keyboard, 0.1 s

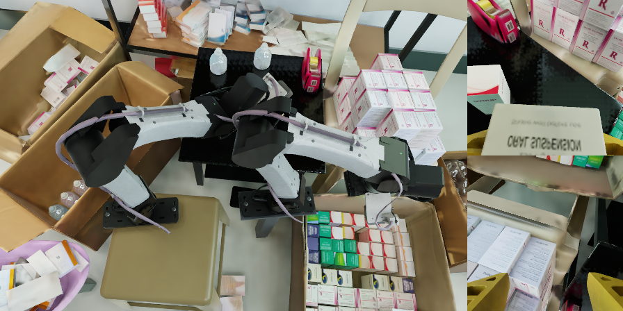R 360 760 278, 26 92 29, -95 29 -7, 58. L 137 744 462, 70 60 39, 55 -10 -83, 46. Camera 1202, 3 91 41, 100 -3 0

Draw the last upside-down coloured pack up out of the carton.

R> d3 f8 s5 k1 e1 j1 x1 L> f6 x5
